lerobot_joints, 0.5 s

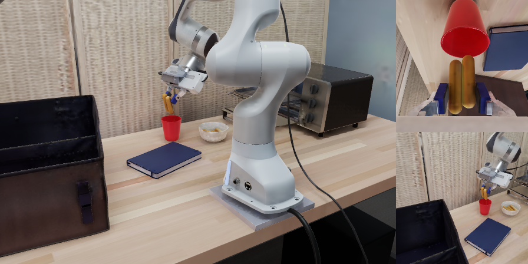R joints -29 20 16 -127 40 117 -96, 482 1 158, -13 70 -70, -98 -18 1, 35. Camera -722 610 549, 80 -48 -36, -52 -86 0
{"j1.pos": -29.3, "j2.pos": 19.9, "j3.pos": 15.7, "j4.pos": -126.5, "j5.pos": 40.0, "j6.pos": 117.3, "j7.pos": -96.1, "grip.pos": 44}

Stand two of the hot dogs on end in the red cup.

{"j1.pos": -29.7, "j2.pos": 23.7, "j3.pos": 15.8, "j4.pos": -126.3, "j5.pos": 40.7, "j6.pos": 120.3, "j7.pos": -98.6, "grip.pos": 37}
